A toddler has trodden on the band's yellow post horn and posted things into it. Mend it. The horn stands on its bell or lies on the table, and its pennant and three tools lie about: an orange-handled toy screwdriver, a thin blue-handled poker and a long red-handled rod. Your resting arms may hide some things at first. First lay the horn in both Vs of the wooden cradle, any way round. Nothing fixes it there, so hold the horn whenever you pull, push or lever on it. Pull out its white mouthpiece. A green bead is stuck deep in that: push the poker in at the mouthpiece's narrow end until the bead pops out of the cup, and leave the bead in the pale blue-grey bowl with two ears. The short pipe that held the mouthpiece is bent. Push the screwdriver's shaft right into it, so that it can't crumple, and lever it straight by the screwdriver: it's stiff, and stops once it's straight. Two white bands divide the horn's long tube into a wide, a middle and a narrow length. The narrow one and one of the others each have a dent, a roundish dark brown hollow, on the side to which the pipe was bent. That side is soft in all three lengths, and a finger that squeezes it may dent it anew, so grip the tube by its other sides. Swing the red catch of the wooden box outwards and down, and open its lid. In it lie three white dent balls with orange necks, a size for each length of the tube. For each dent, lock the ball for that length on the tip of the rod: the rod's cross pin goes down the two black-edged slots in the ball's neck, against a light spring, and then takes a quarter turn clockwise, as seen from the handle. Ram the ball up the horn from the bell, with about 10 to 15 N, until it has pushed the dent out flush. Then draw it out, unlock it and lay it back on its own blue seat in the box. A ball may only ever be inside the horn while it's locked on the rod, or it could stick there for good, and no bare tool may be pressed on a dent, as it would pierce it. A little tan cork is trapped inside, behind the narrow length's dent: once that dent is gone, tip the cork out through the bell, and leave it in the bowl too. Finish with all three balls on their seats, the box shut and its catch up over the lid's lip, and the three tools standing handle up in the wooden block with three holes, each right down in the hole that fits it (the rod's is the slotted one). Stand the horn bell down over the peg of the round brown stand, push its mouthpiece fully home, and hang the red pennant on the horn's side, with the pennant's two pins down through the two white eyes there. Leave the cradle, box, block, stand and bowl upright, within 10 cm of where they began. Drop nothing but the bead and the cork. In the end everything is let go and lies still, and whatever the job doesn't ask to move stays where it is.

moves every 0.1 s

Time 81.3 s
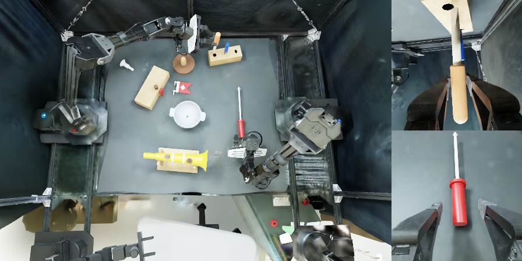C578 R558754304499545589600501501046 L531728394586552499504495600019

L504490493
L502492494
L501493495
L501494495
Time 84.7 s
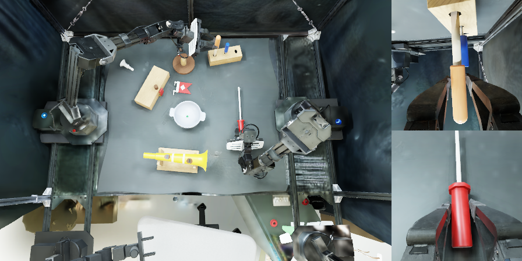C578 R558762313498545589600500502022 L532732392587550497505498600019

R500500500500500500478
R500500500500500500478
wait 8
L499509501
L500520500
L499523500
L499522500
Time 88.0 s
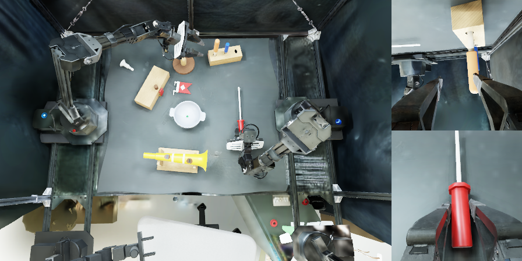C578 R558762313498545589600500502022 L515732386580559492512497599041

L469502475503507510500
L469504475503507510500
L469506475503507510500
L468506474503507510500
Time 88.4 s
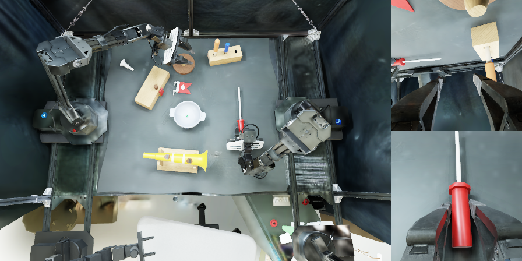C578 R558762313498545589600500502022 L506735379572568488520497598041

L469507475503507511500
L469507474503507511500
L469508471503508511500
L471507471503508511500
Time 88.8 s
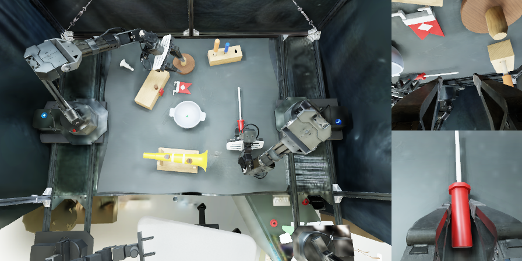C578 R558762313498545589600500502022 L493738370560578485529497596041

L471508471503507511500
L470508470503507511500
L471508471503507511500
L471510474503507510500
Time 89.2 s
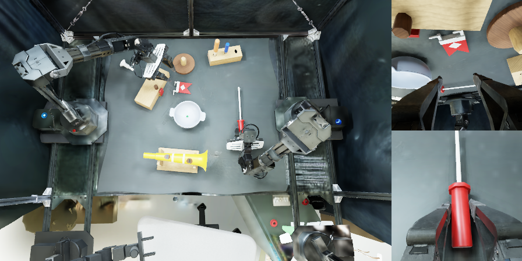C578 R558762313498545589600500502022 L482741360548586483536498593041

L473510478503507509500
L476510482503506508500
L480508485502505507500
L485507488502503506500
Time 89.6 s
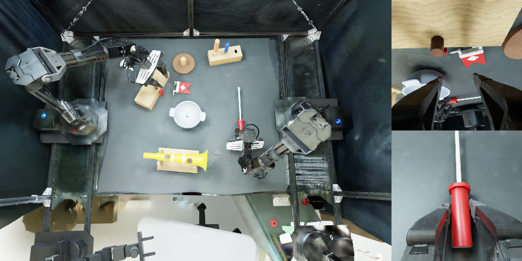C578 R558762313498545589600500502022 L475744355540590483542499591041

L487507492502502505500
L489507493502503504500
L491506495501502504500
L492507495501502504500
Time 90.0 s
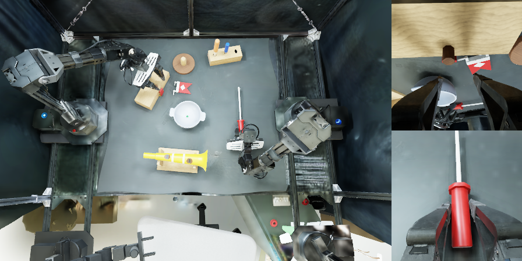C578 R558762313498545589600500502022 L471745353536592483543499590041

L493507495501502504500
L492506495501502503500
L493506496501502503500
L495505496
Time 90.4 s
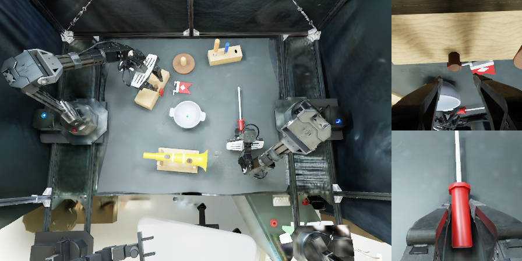C578 R558762313498545589600500502022 L469747353533593484545500589041

L497503498
L499502498
L500502498
L500503498
L500503498
L500502498
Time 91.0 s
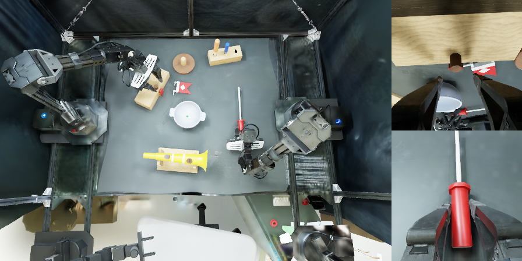C578 R558762313498545589600500502022 L468747352532593484546500589041

L500502498
hold
hold
hold
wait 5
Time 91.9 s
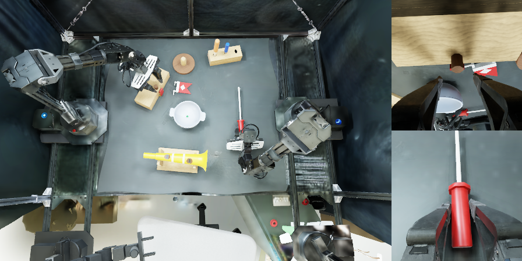C578 R558762313498545589600500502022 L468747352532593484546500589041

L503512498
L507524496
L508524495
L507518496
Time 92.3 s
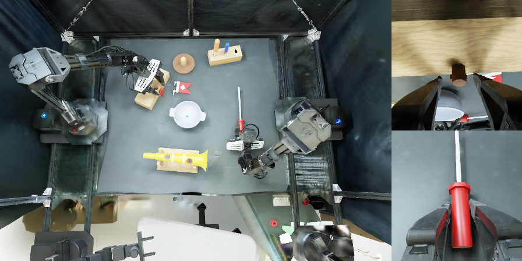C578 R558762313498545589600500502022 L470754350531594484545500589041

L504509499
L501504500
hold
hold
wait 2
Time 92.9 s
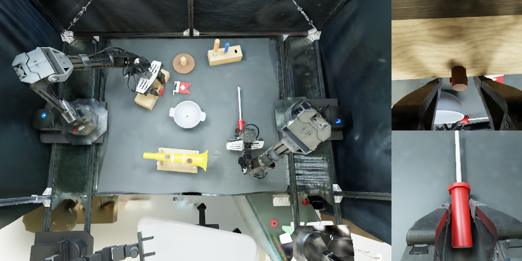C578 R558762313498545589600500502022 L471756350532593484546500589041

L499501501501500500460
L499501501500500500460
L499501500500500500474
L499500500500500500478
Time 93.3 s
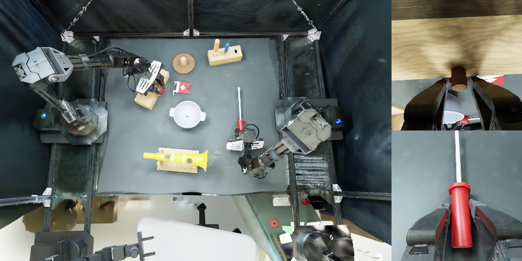C578 R558762313498545589600500502022 L471756350532593484546500589023

L500500500500500500478
L500500500500500500478
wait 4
L501501499503500505490
L502501499506500511490
L504503499509500516490
L505503498510501519490
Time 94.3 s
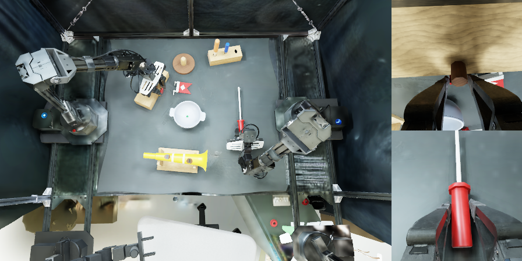C578 R558762313498545589600500502022 L472756350520598491544500590023

L505503498511502521490
L505504498511502521490
L505503499511502521490
L504504498510502521490
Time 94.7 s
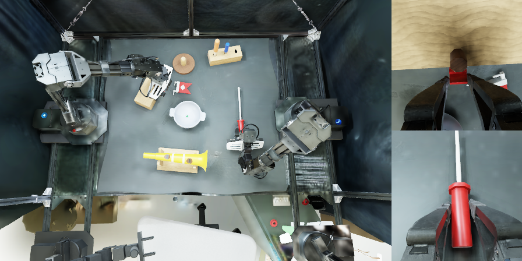C578 R558762313498545589600500502022 L473758349495600503544500590023

L505504499511502521490
L505504499511501520490
L504504499511501520490
L504505499511501520490
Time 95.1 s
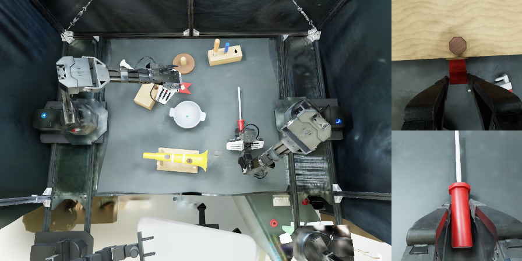C578 R558762313498545589600500502022 L475759348470594515545500590023

L504505499511501521490
L504504499511501521490
L503504499509501517490
L503503499507501514490
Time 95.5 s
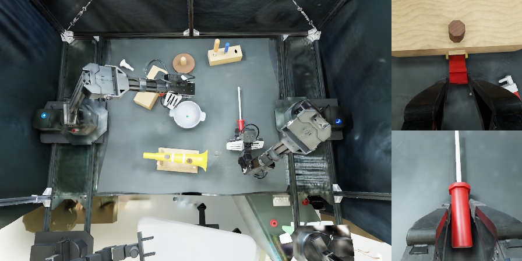C578 R558762313498545589600500502022 L475761348449582526545500589023

L502501499504500508490
L502500499502500503490
L502499500
L503499500
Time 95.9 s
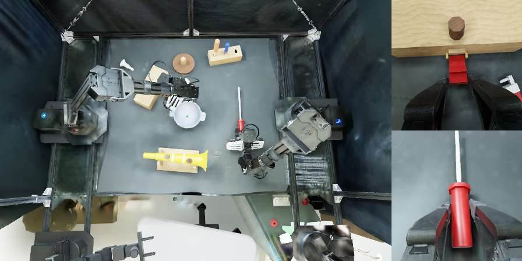C578 R558762313498545589600500502022 L475762348445579528546500589023

L503499500500500499517
L503499500500500499517
L503498500500500499515
L503496500
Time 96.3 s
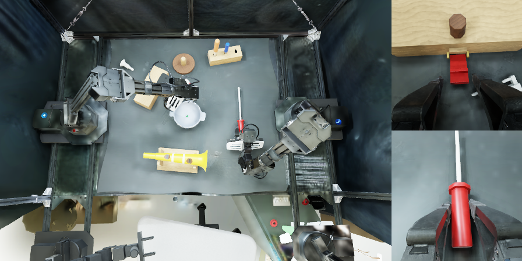C578 R558762313498545589600500502022 L475763348445578528546501589039

L503496500
L502495501
L502496500
L501496501
L501497501
L508486497
L514475494
L499466500501500501495
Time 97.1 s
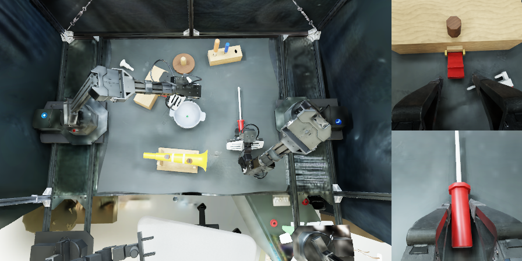C578 R558762313498545589600500502022 L477757348444578528545500589039

L482461508501500501495
L473465512
L471472513501500502500
L480485510
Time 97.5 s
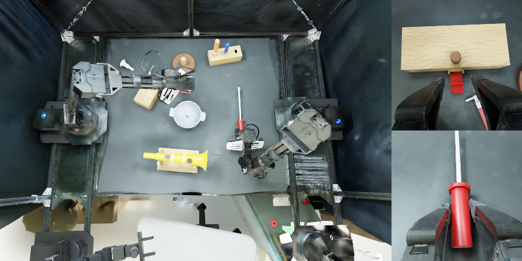C578 R558762313498545589600500502022 L470746351444578529545500589035

L489494504
L495500500
L496501499
L497501499
L497501499
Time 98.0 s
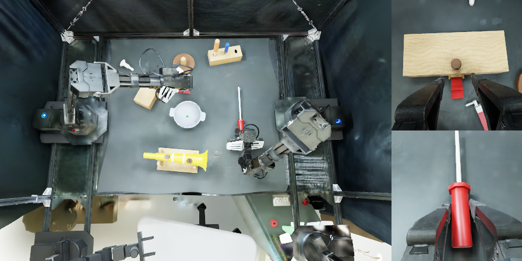C578 R558762313498545589600500502022 L469745352444577529545500589035

L498501500
hold
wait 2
L491510504
L483519508
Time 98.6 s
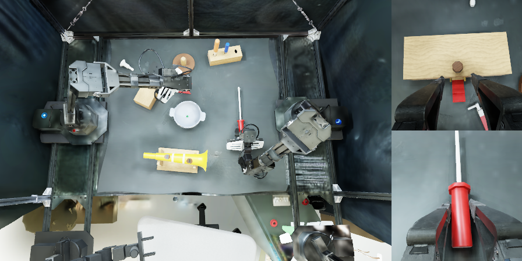C578 R558762313498545589600500502022 L467747352443577529546500589035

L483519509500501500500
L487514508
L493507504
L497503502
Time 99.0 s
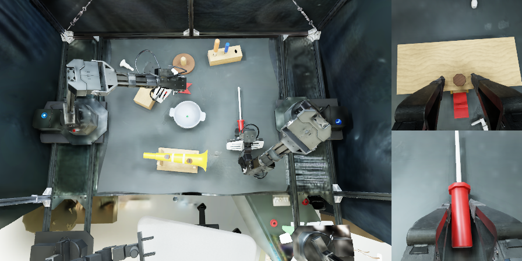C578 R558762313498545589600500502022 L463751354443577530547501588035

L499501502
hold
hold
hold
L500500501501499499466
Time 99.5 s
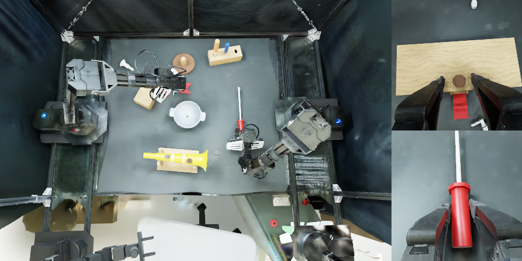C578 R558762313498545589600500502022 L463752354444577530547500588028

L500500500501499499466
L499500500500499500480
L500500500500500500485
L500500499500500500485
L500500499500500500485
L500500499
L500500500
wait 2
L499497500497500495490
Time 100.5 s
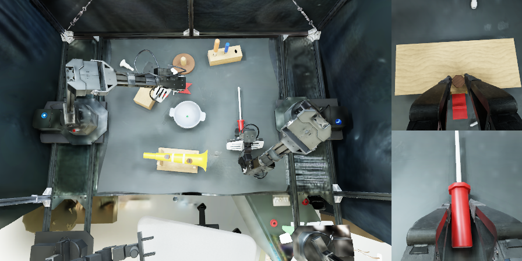C578 R558762313498545589600500502022 L463751354444578530547500588016

L497495502494500489490
L495492503491500484490
L494491503490500481490
L493491504489500480490
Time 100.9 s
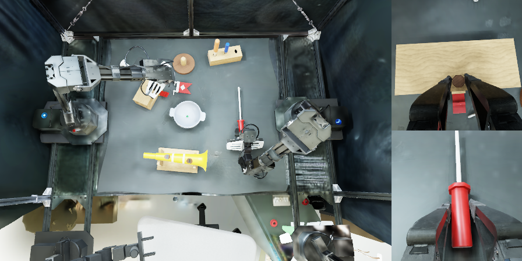C578 R558762313498545589600500502022 L461748355461589521546499589016

L492492504489500480490
L492493504489500480490
L492493504489500480490
L491494504489500480490
